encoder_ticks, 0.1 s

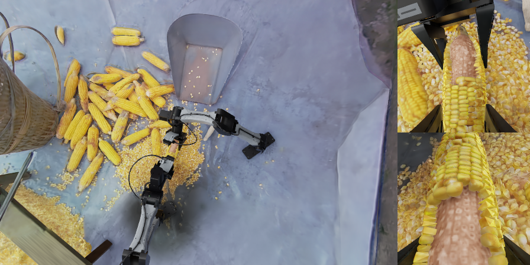R joints 41 142 120 -71 -54 -79, 264 64 76, -55 59 -59, 80 57 -18, 61. L joints -44 54 32 -17 4 12, 209 130 140, 51 -59 -63, -81 -57 -12, 36. Camera 22 60 1320, 18 -12 -98, -57 -82 0
2518,3658,3418,1244,1434,1144,61,1543,2665,2413,1859,2089,2187,36

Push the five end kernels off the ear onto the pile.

2518,3655,3416,1246,1434,1142,20,1543,2665,2413,1859,2089,2187,35
